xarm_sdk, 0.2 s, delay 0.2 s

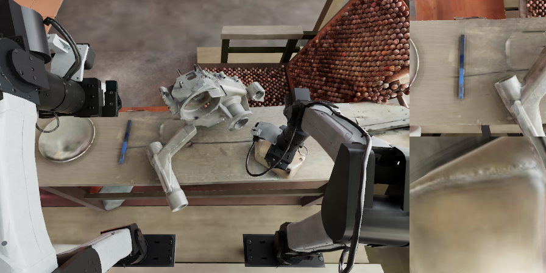R 267 -209 36, 2 7 -100, 86 -50 -2, 77. L 273 244 305, 47 1 -88, 2 -100 0, 98. Camera -7 6 696, 46 1 -89, 0 -100 -1
right.set_servo_cartesian([266.7, -209.4, 36.4, -178.7, -4.1, 59.8])
right.set_gripper_position(667)
left.set_servo_cartesian([272.6, 243.9, 305.3, 179.8, -28.0, 1.0])
left.set_gripper_position(850)

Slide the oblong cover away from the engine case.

right.set_servo_cartesian([275.4, -267.9, 46.2, -179.2, -4.8, 60.2])
right.set_gripper_position(615)
left.set_servo_cartesian([272.6, 243.9, 305.4, 179.8, -28.1, 1.0])
